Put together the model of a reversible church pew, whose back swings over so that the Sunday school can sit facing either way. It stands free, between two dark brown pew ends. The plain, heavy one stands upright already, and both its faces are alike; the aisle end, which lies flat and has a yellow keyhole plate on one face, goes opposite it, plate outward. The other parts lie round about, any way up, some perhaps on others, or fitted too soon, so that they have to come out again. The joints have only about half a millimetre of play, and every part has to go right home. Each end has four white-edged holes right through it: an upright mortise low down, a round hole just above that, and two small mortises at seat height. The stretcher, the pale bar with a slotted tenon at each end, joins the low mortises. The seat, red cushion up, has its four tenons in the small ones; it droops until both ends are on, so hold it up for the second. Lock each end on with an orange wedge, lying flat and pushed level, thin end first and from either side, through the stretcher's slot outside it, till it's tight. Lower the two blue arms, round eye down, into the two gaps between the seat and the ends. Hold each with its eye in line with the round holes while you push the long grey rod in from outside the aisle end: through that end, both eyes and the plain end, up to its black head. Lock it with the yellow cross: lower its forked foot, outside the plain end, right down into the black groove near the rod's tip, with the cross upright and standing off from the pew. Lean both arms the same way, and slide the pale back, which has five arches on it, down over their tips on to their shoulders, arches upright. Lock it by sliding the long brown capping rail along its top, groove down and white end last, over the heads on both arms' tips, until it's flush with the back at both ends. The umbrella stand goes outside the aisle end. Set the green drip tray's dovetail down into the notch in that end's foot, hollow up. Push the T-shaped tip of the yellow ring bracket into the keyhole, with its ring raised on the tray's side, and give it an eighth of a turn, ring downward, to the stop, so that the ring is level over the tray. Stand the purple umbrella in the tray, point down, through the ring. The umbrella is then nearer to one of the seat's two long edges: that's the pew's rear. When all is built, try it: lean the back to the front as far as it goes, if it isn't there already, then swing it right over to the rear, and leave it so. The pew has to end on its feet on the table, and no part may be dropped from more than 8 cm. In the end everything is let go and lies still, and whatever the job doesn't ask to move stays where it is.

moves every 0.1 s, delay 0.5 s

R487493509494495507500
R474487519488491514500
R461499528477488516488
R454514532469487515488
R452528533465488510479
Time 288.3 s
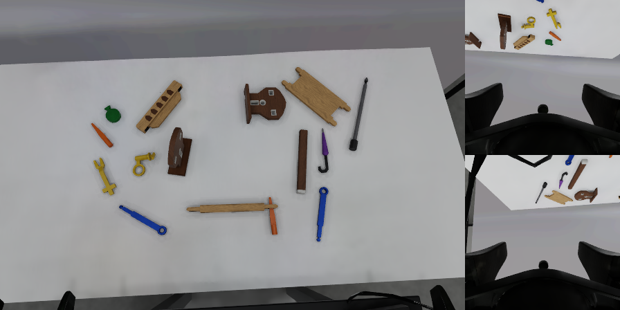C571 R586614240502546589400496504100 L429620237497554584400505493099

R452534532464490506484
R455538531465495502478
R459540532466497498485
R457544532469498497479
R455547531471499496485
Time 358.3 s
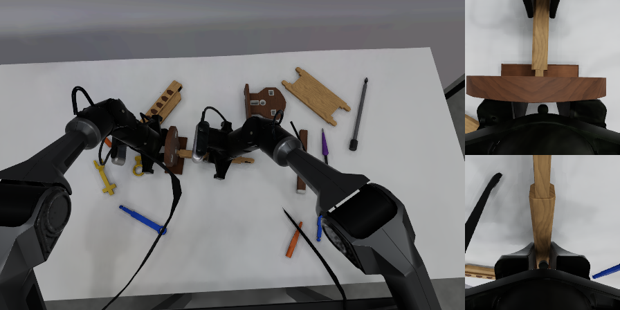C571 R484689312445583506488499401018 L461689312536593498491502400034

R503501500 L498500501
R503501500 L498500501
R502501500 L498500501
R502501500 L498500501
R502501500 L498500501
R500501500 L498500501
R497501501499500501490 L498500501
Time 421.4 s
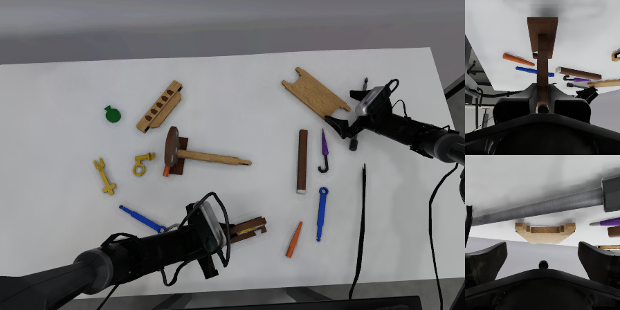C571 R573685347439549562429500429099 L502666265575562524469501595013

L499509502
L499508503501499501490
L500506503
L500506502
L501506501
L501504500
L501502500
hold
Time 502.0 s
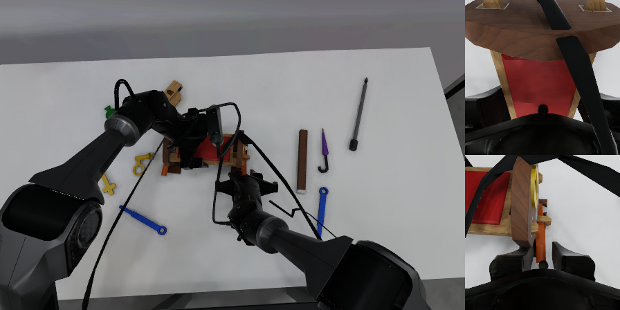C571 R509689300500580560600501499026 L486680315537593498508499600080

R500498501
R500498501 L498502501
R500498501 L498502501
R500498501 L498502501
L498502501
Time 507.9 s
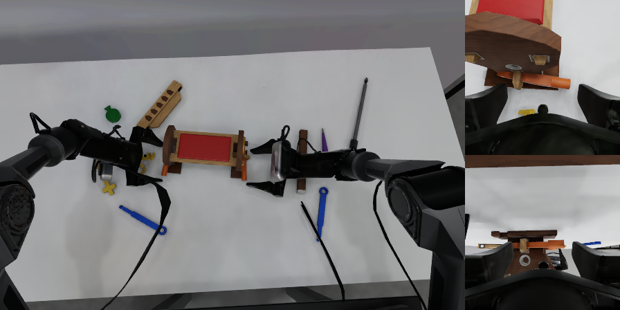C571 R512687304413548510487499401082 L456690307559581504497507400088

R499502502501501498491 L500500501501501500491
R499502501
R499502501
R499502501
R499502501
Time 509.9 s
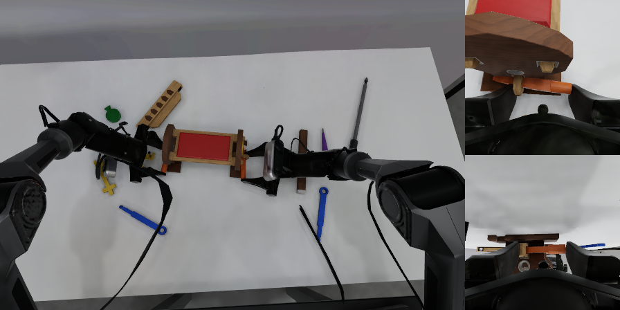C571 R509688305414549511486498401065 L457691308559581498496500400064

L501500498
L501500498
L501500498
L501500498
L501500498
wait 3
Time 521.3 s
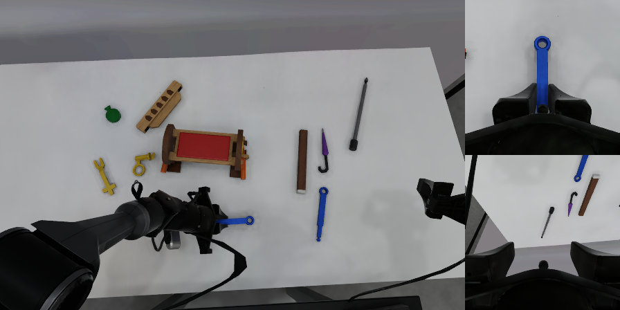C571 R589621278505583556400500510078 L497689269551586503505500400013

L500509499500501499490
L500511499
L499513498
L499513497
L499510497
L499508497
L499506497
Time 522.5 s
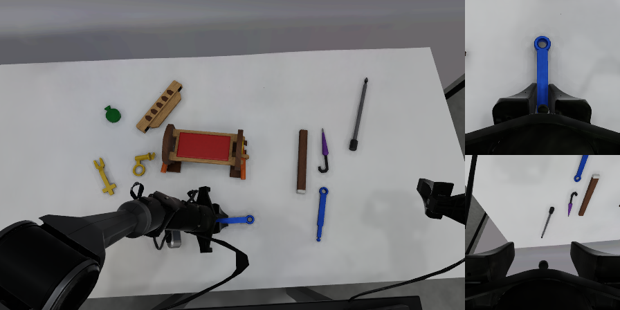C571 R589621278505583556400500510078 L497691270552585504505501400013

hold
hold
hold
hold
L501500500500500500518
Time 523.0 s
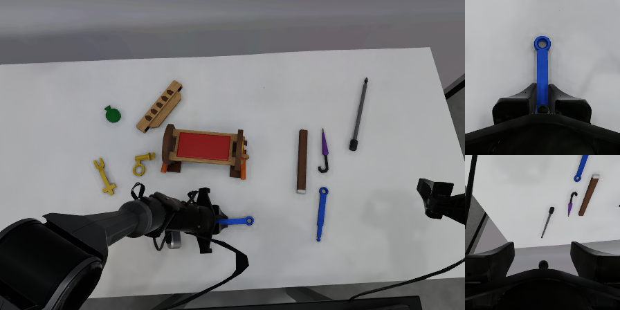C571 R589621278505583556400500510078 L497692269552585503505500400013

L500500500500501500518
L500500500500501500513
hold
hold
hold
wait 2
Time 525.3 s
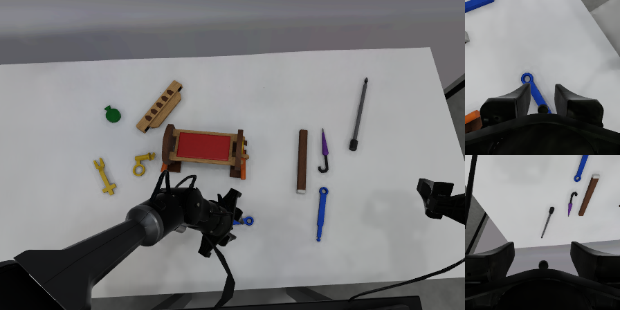C571 R589621278505583556400500510078 L506675263539592492444516419030

L544503488526529513500
L545504490528528512500
L546506492530525511500
L547507493532524510500
L546510497534522509500
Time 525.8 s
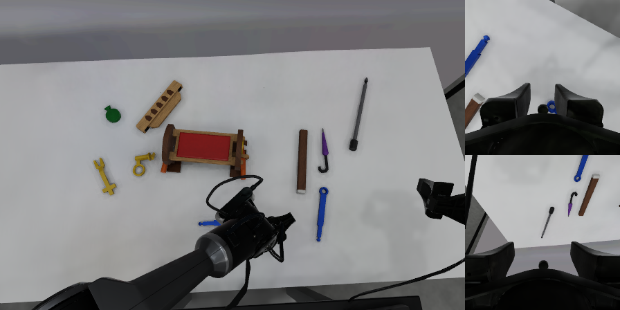C571 R589621278505583556400500510078 L523676258518598503410518459030

L546511500535520507500
L539516508534516506500
L500500500500500500500
L500500500500500500500
L501507491502503503500
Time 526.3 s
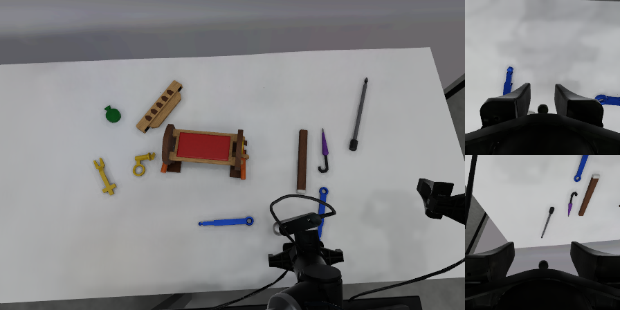C571 R589621278505583556400500510078 L542680256508592538400508501030

L508498491504505501500
L506494494502503499500
L503495496
L503496496
L503496496
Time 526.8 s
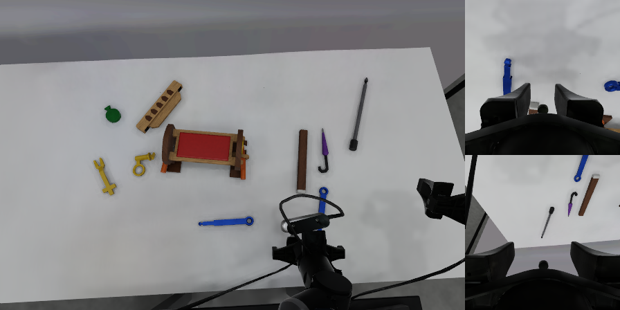C571 R589621278505583556400500510078 L540682262504589545400504500030

R488500495501495500500 L486484501495494498500
R476499490502490500500 L469472507489486496500
R466520485498488503483 L454462513484478494500
R462542483493489505483 L445457519481473492500
R462557484495495512479 L443456520480471490500
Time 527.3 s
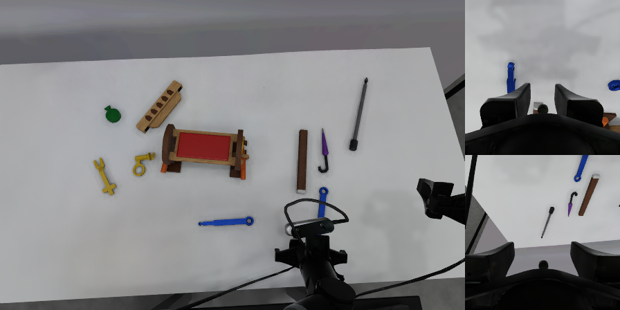C571 R589621278505583556400500510078 L541682261504588547400503503030

R464560488500502518487 L444456518479471488500
R466561491502509521483 L447456516479470485500
R468561494503512521488 L449457515480470483500
R470562497500513515490 L451458514481470481500
R474564498497513509495 L454458513482471479500
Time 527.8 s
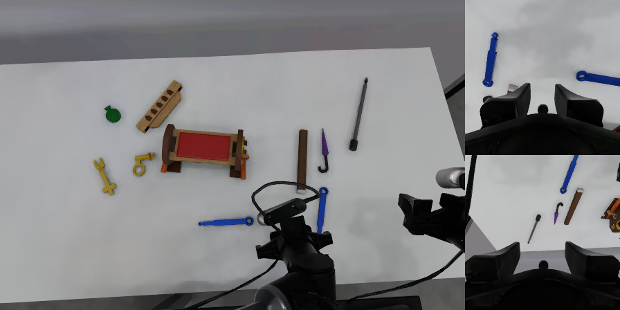C571 R578631272494585553400495497056 L525667265503595531405512473030

R479560500497511501500 L457459513483472478500
R482557502498509494500 L459460513484472476500
R489552505501506487500 L463462513484473475500
R494549507504504482500 L466464513485473473500
R498544511507503480500 L473469512485475472500
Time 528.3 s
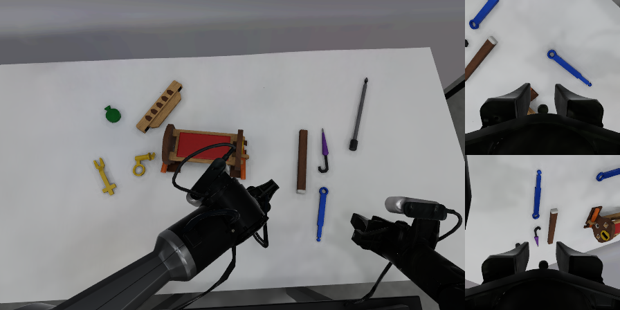C571 R565654268481582555405471510036 L506650272515598512428519434030

R499538516509503481500 L478472512485476471500
R502523513507502487500 L494486508482481473500
R503510506504501493500 L507498505480486474500
R503503501502501497500 L510503502486493483500
R503502499 L507504500492497490500
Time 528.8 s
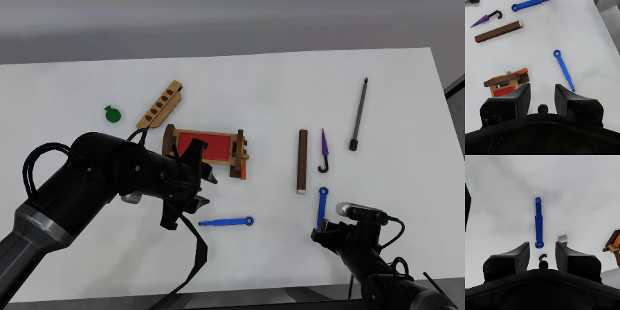C571 R558680269498584554403486519035 L488633279547588505474520405030

R503502499 L503502500497499496500
R502502499
R502502498
R502501498
hold
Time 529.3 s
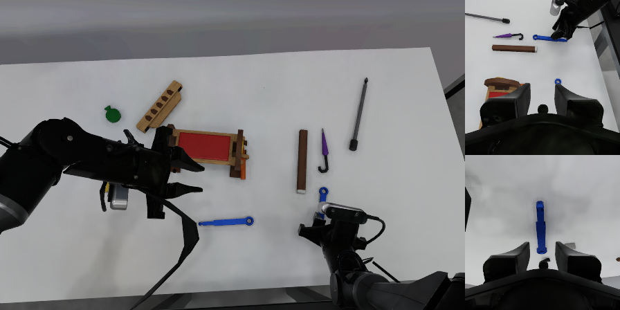C571 R557685273508580560402494521035 L488630281570572501497505400030

hold
hold
hold
hold
hold
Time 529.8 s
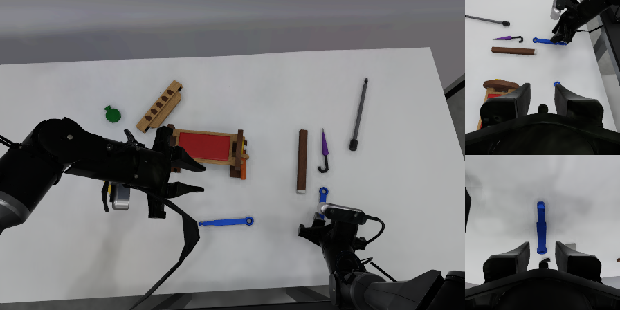C571 R558685273508579560402495520035 L488630281571571501497504400030

R501506504
R501510507
R501512509
R499510510
R497505509
R497504508
R497505508
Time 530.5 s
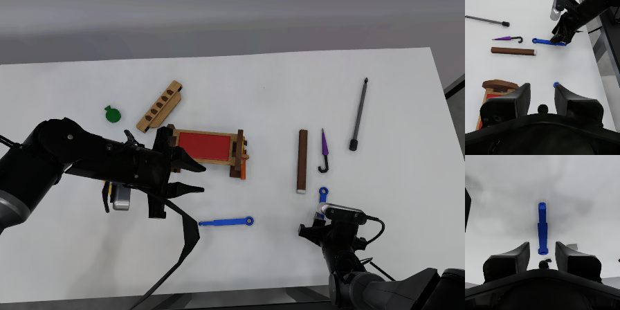C571 R559687273510580560402496522035 L488631281571570501498503400030

R497506508
R497506509
R498506508
R498504507
R497501505
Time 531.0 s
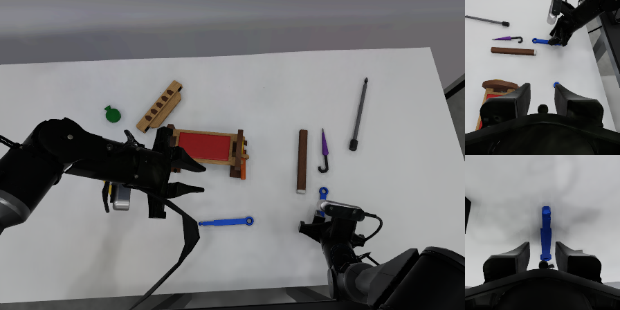C571 R559690275510580559402496522035 L488631281571570501498503400030

R497500504
R497499503
R497499503500498501466
R497500503500498501466
R497500503500499501481
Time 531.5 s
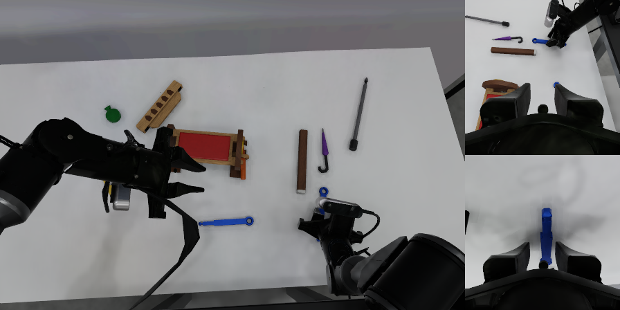C571 R560693277510580559402496521035 L488631281571570501498503400030

R498499502500499501488
R499499501500500500488
R500500500500500500488
hold
hold
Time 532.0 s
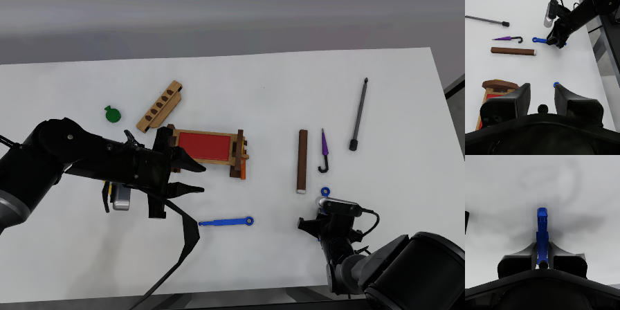C571 R559693277509580560402496520014 L488631281571570501498503400030

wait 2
R500487499500501501490 L506507502501498499500
R499475500500502503490 L512514503501497498500
R495465500500510513490 L517521505500499498500
R493461500500518522490 L520525505499500499500
R488465498497523528490 L514517504
R483469498495524531490 L508508503
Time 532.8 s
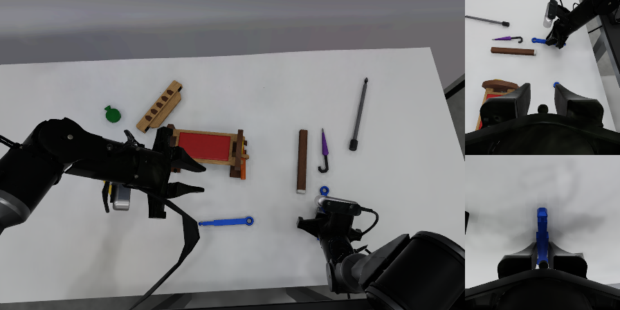C571 R558692278508580560402495520014 L488631281571570500498503400030

R477472499493524532490 L504501503
R472472503492523533490 L503499503
R468474504489522533490 L502499503
R466476504486521533490 L503499503
R462477503484519532490 L502499502
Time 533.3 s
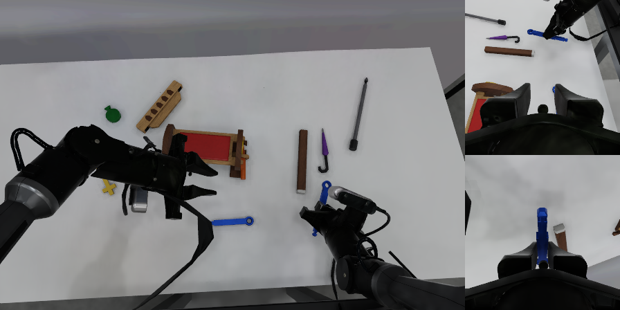C571 R554678278499581559411472537014 L493639281572569499498500400030

R460478503482519532490 L501499502
R458478504479518532490
R456479504477516531490
R453481504474514530490
R451484503472513529490
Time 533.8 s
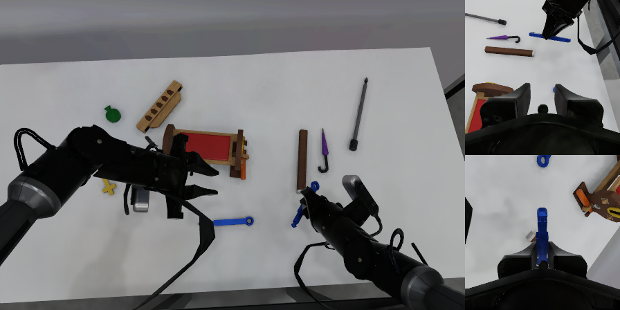C571 R542668279479585549447448567014 L494639281572569499498500400030

R447487503469510527490
R444488503468508527490
R446491502470505523490
R449493502473502519490
R467495500483501512490
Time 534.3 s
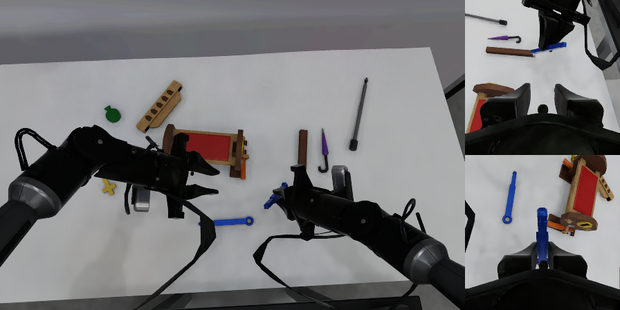C571 R524660281454583531486458590014 L494639282572569500498501400030

R482497498490500507490
R492498496495500504490
R495498496497500502490
R496498496
R496498497
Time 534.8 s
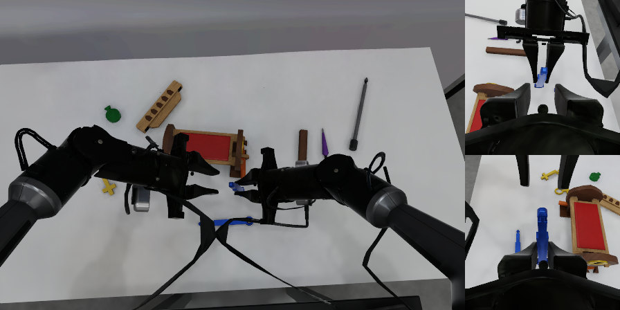C571 R502657284432573505503497600014 L494639282572569500498501400030

R497498498
R497499498
R498499499
hold
hold
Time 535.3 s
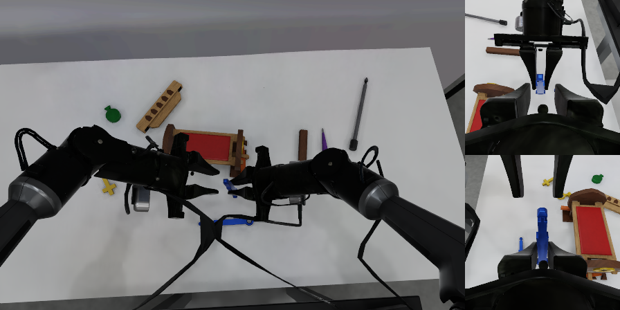C571 R502657283431572503504499600014 L494639282572569500498501400030

hold
hold
L505506500
L509510500499501500500
L511513500
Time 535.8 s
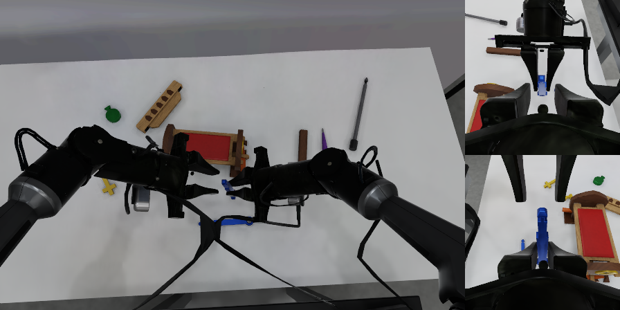C571 R501656283430571502504501600014 L494639282572569500498501400030

L510512499
L508510500
L507509499
L507509499
L507509498
L507509498
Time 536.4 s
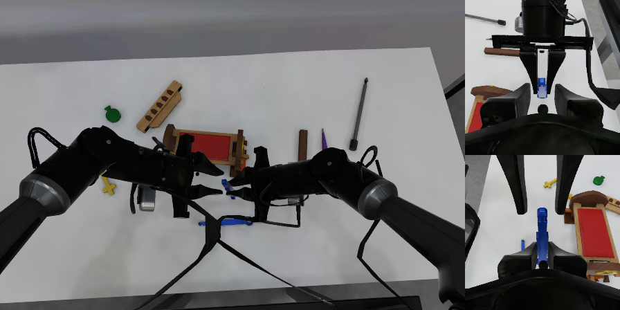C571 R501656283430571502504501600014 L497642282572569499498501400030

L505508497
L503506497
L501504497
L500504497
L500505497
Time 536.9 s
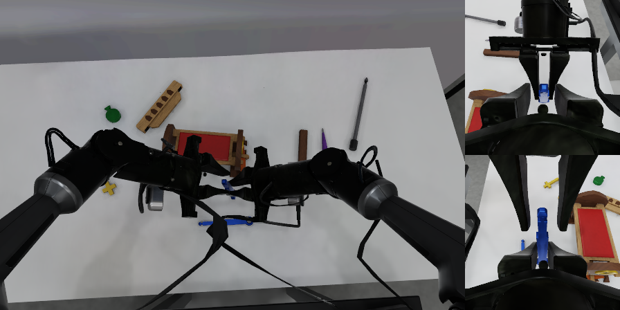C571 R501656283430571502504501600014 L499644282573569499498502400030

L500504497499500500470
L500504497499500500470
L500503497499500500485
L499502499499500500493
L499502499499500500493
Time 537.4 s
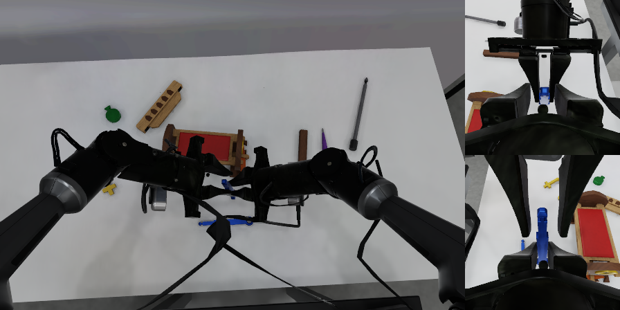C571 R501656283430571502504501600014 L500644283573569500498502400030

L500502499499500500493
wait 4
R500499499500500501516
R500499500500500501516
R500499500500500501512
L500497501
L500496501
L500496501
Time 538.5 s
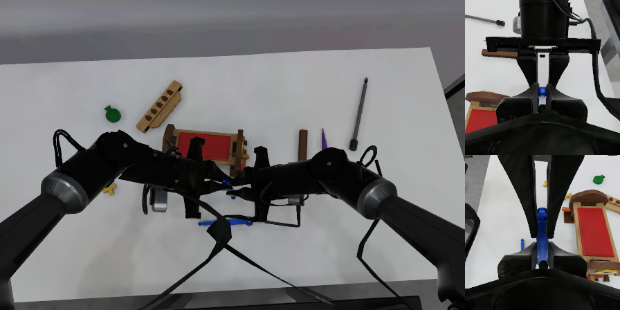C571 R501657283430571502504501600015 L500645282573569499498501400008

L500496501
L500496501
L500497501
L500497501
L500497501
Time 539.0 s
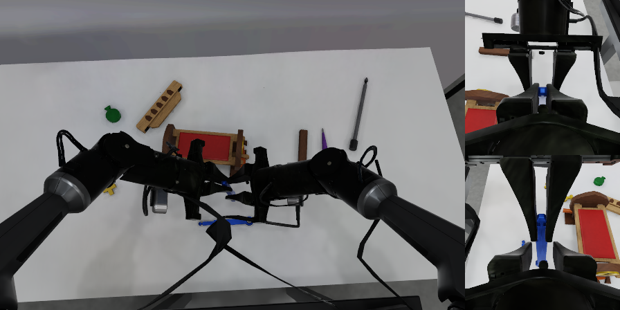C571 R500656283429571502503501600028 L500646282572569498498500400008

L500497501
L500497501
hold
hold
hold
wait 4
